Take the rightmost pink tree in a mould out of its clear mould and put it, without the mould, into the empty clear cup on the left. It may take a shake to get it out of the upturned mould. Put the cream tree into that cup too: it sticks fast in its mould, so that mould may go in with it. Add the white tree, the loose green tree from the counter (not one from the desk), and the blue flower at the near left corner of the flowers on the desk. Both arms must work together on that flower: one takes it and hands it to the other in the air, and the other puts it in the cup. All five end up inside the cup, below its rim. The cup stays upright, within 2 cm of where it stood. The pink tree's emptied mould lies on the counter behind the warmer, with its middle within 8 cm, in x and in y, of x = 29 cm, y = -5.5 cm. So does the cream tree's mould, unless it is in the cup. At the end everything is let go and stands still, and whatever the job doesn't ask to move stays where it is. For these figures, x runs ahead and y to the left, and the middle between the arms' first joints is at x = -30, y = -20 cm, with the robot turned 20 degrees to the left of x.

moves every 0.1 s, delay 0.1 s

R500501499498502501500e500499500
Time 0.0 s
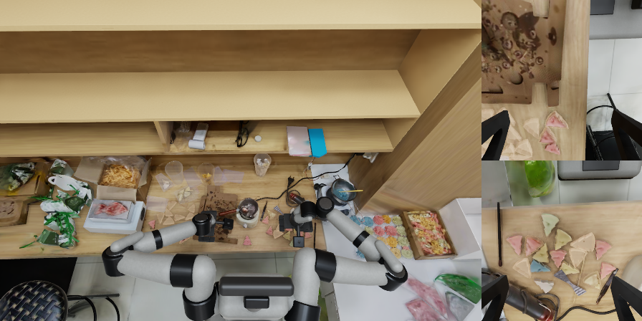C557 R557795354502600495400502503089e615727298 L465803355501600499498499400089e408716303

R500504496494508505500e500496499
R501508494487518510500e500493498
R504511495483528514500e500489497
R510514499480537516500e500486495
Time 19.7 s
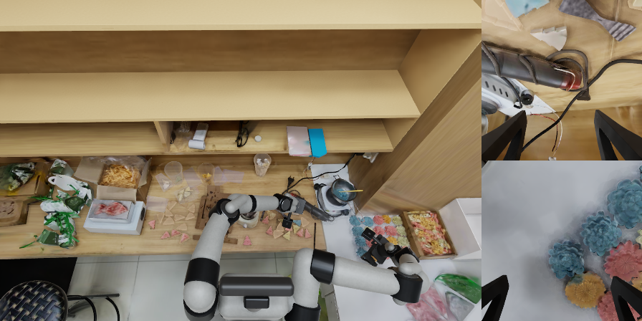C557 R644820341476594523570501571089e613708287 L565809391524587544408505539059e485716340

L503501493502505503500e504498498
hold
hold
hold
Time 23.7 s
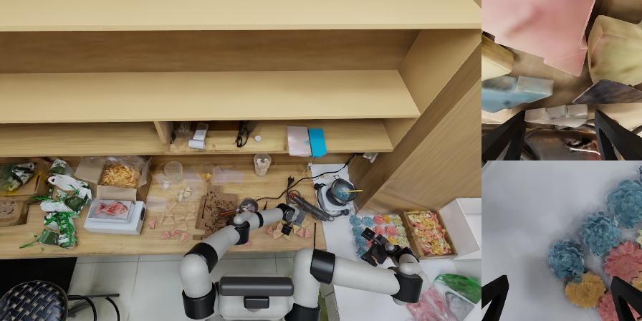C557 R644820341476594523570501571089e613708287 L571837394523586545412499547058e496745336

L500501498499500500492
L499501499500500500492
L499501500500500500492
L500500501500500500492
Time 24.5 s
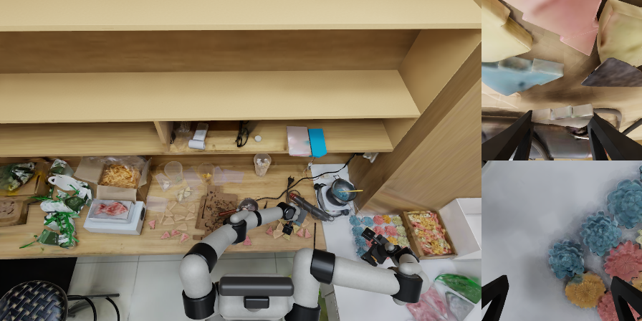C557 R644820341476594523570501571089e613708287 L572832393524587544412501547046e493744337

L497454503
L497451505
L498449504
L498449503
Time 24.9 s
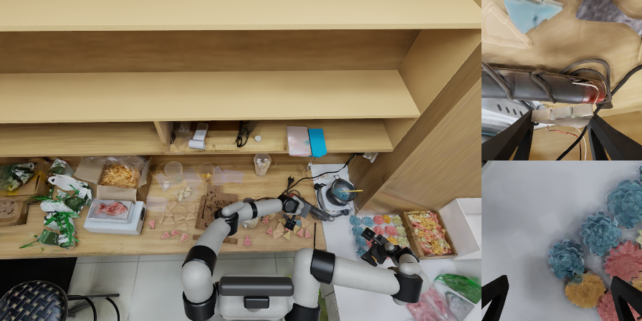C557 R644820341476594523570501571089e613708287 L572814393524587544412500547046e485735341

L498450503
L498450503
L498470502e492488502
L499489501e495498501
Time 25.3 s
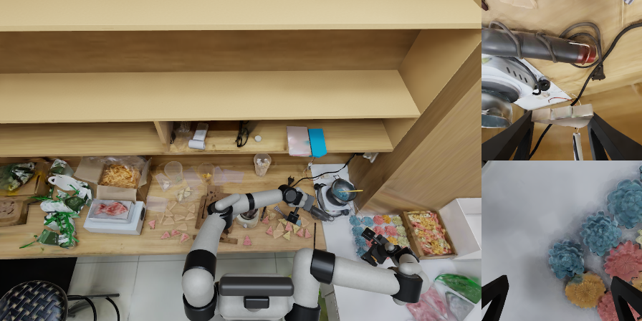C557 R644820341476594523570501571089e613708287 L572795394524586544412500547046e481726343

L498503499
L498503499
hold
hold
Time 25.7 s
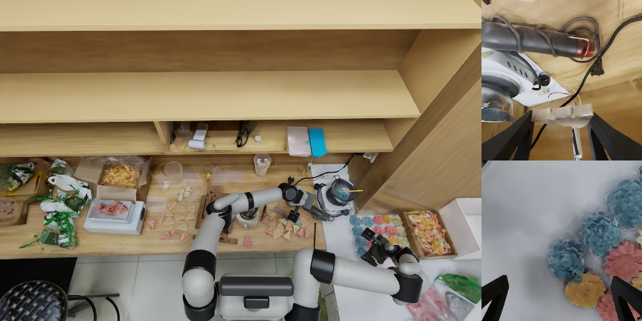C557 R644820341476594523570501571089e613708287 L571794394524586544412500547046e480726343

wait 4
L496500505499498498500e496501501
L484501517496490494500e487503502
L467502536492479487500e474506503
L445502555489468481500e461508503
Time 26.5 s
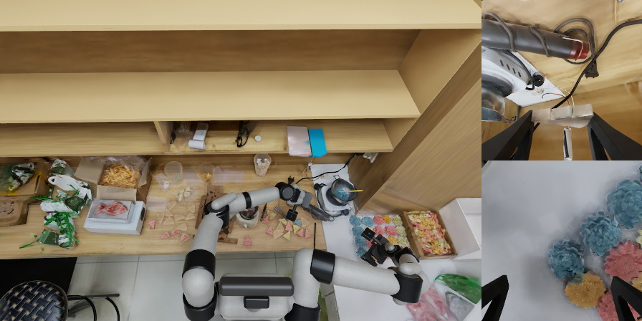C557 R644820341476594523570501571089e613708287 L567794397524587544408505539046e476727344

L421504569489459478500e451510500
L394505577490452477500e444511496
L369506578492447477500e440510491
L345506572495443479500e439507485
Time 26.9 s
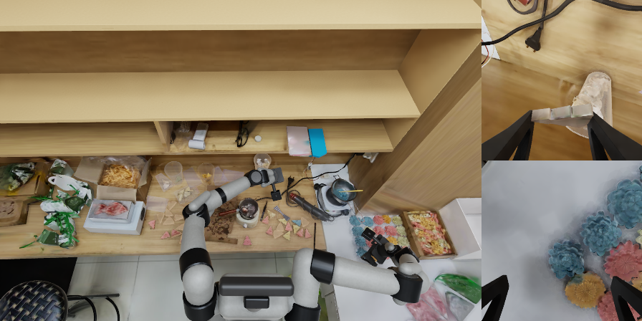C557 R644820341476594523570501571089e613708287 L534795425525585546409537480046e458730343

L400505539497465488500e463503489
L392503528499466490500e464501486
L371497523501457485500e459501481
L388497519502466492500e467499484
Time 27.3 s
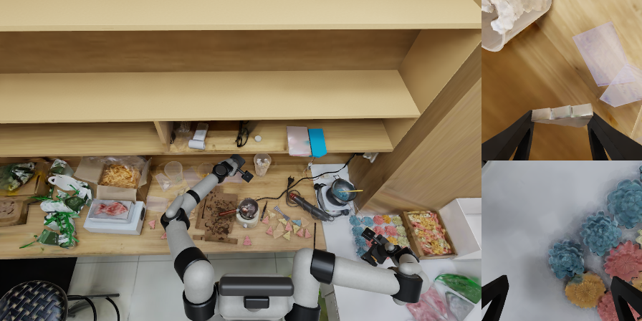C557 R644820341476594523570501571089e613708287 L488796442514583554445552435046e441732338

L371501506501465497500e467496481
L384498494502464492500e470497480
L369490488504461494500e468494477
L380490483503468499500e473492479
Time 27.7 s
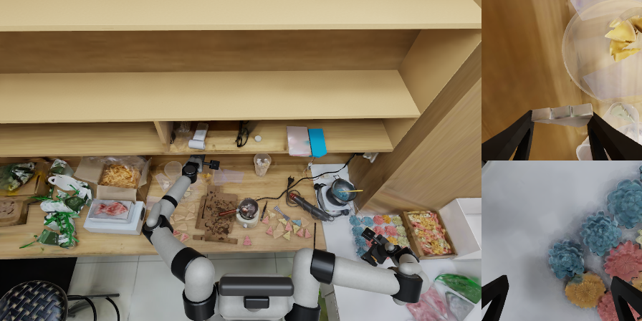C557 R644820341476594523570501571089e613708287 L437795444492582557490556418046e428731331

L434495486502482499500e486496488
L481499496501493498500e496499497
hold
L502498502
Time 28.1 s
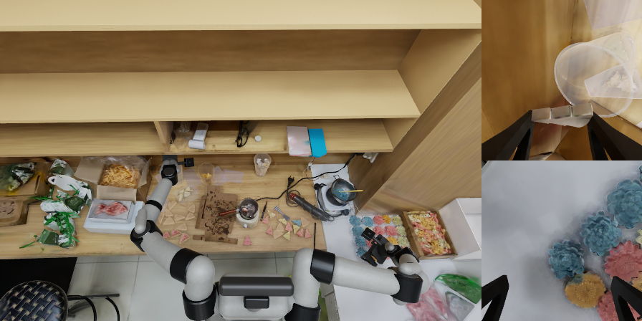C557 R644820341476594523570501571089e613708287 L412793439480581555509558419046e421729325

L501498502
L499498501
L500498502
L500498501
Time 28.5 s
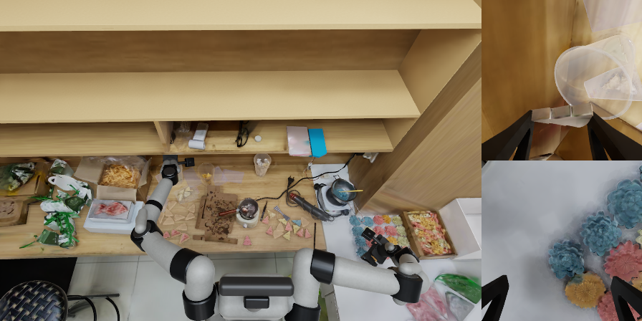C557 R644820341476594523570501571089e613708287 L412793439480581555510558419046e421729326

L500498501
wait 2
L499507501495500498500
L498515503491500497500
L499521503487501496500
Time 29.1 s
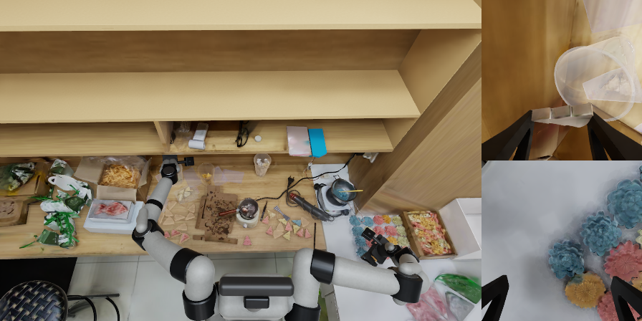C557 R644820341476594523570501571089e613708287 L411795439481583552512555417046e423730327

L504523504485502495500
L505520504488502496500
L508517503492502497500
L510518502496502498500
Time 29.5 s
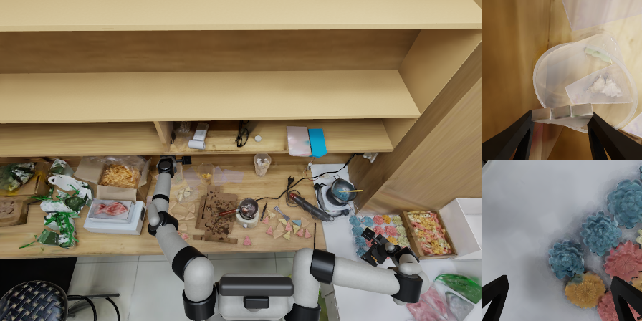C557 R644820341476594523570501571089e613708287 L409802441486591538515540410046e433733335

L508520500
L504518496498501500514
L502511495498501500506
L501503498
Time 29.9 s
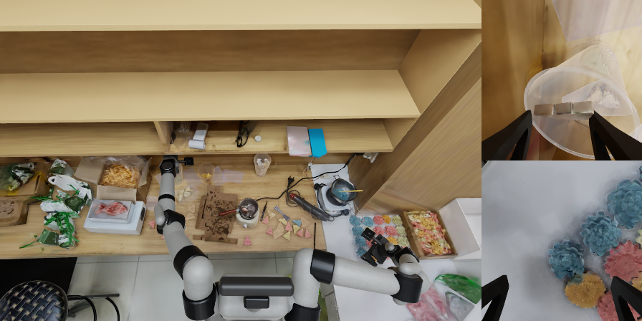C557 R644820341476594523570501571089e613708287 L411807441487592536514538409052e438736338

hold
hold
hold
hold
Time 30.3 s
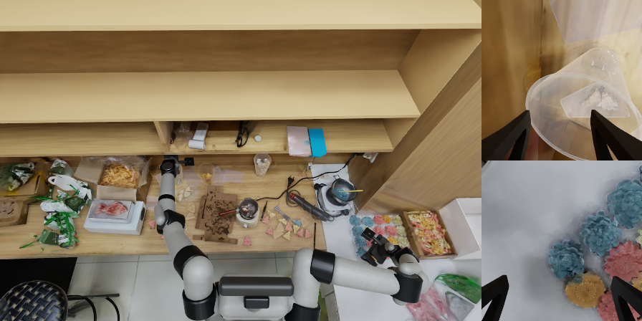C557 R644820341476594523570501571089e613708287 L412808441488592536514538408052e437735338

L499489499503500502500
L499478499506500503500
L500464487508499503500
L503457474509498503500
